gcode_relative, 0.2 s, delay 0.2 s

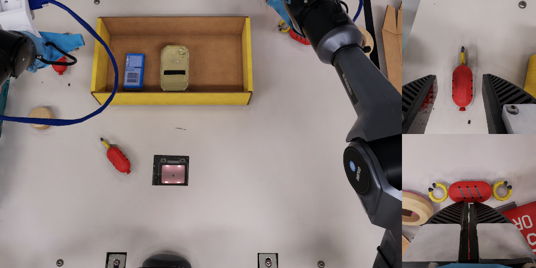R 534 -245 192, 43 -26 -87, 54 84 2, 0. L 472 278 202, 49 13 -86, 24 -97 -1, 50. Camera 122 -29 834, 27 1 -96, 0 -100 -1

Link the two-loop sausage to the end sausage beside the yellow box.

T1 G91 G1 X-5.3 Y2.4 Z1.7
T2 G91 G1 X0.0 Y0.0 Z0.0 A0.0 B0.0 C0.0 S49.9
